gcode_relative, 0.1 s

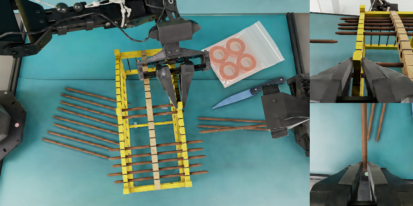R -17 -279 174, 3 5 -100, 99 11 3, 5. L 21 -43 190, -94 -15 -31, -15 99 -2, 9. Camera -135 6 694, 29 1 -96, 0 -100 -1

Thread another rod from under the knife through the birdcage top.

T1 G91 G1 X-0.3 Y3.7 Z0.2 A0.0 B0.0 C0.0 S0.0
T2 G91 G1 X0.0 Y0.0 Z0.0 A0.0 B0.0 C0.0 S0.0
